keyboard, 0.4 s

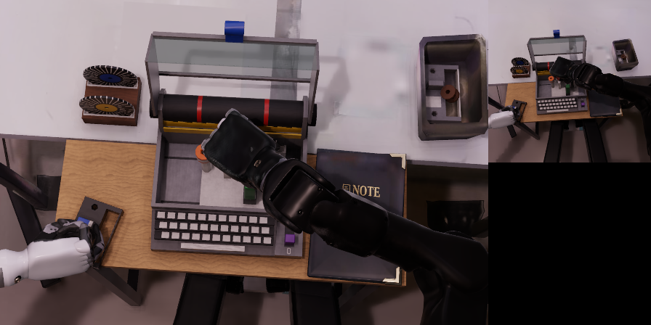R -28 1107 329, -25 97 -2, -72 -17 67, 15, tips -28 95 159, -33 134 174, -34 100 113, -51 109 108, -69 116 101. L -261 1227 256, 14 53 83, 97 9 -22, 25, tips -11 110 152, -9 163 147, 8 124 97, 22 122 94, 44 125 93. Camera 1267, 0 96 28, 100 0 0

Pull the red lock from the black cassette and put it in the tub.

R> d53 r6 w13 i3 e3 l1 x15 L> d1 w10 q11 x17
